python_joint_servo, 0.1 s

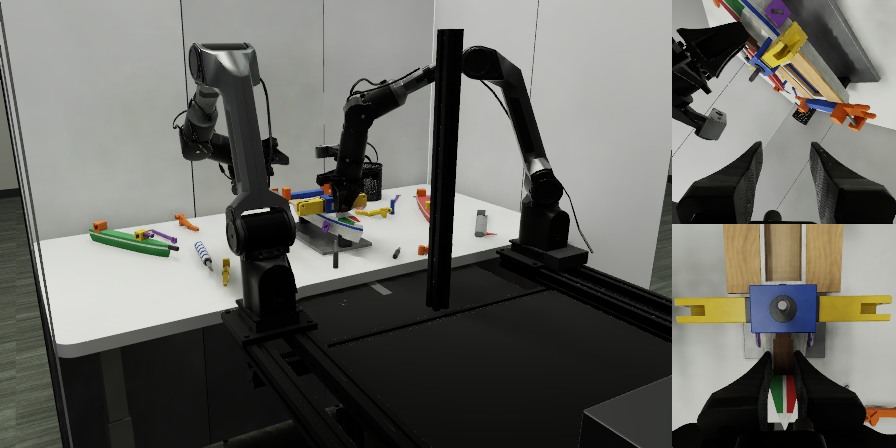R joints 53 114 -80 -18 52 62, 293 -8 106, 28 1 -96, 0 -100 -1, 17. L joints 2 109 -63 -84 65 -89, 391 107 190, 25 -90 -36, 71 42 -57, 41. Camera -816 626 453, 84 -46 -29, -49 -87 -1
right.servo_j([0.923, 1.986, -1.391, -0.306, 0.912, 1.086])
right.gripper.move(0.017)
left.servo_j([0.028, 1.901, -1.108, -1.458, 1.133, -1.553])
left.gripper.move(0.041)

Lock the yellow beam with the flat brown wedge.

right.servo_j([0.906, 2.003, -1.427, -0.292, 0.934, 1.052])
right.gripper.move(0.013)
left.gripper.move(0.042)
